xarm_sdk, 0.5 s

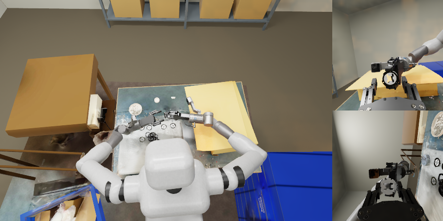R 425 -15 219, 22 97 2, 7 1 -100, 37. L 421 24 219, 12 -93 35, -99 -15 -7, 54. Camera -84 20 1268, 46 -3 -89, -10 -99 -2
right.set_servo_cartesian([425.1, -14.7, 219.2, -88.6, -3.9, -13.0])
right.set_gripper_position(430)
left.set_servo_cartesian([421.4, 24.1, 219.4, -11.4, -69.4, 109.5])
left.set_gripper_position(634)

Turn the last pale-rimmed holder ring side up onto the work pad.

right.set_servo_cartesian([425.3, -14.6, 219.5, -88.7, -3.9, -13.1])
right.set_gripper_position(307)
left.set_servo_cartesian([421.2, 7.4, 218.7, -11.5, -69.4, 109.4])
left.set_gripper_position(638)
